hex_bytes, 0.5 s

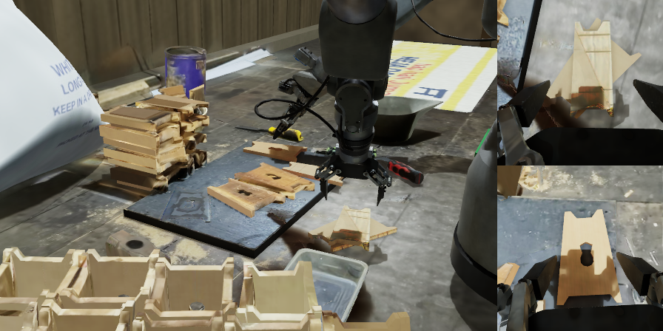R 89 472 1379, -50 84 22, 41 1 91, 79. L 211 473 945, 10 94 32, 96 0 -28, 101. Camera 551, 0 38 92, 100 0 0

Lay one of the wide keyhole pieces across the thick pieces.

7E27F59078017E67F7000800800800800800800000
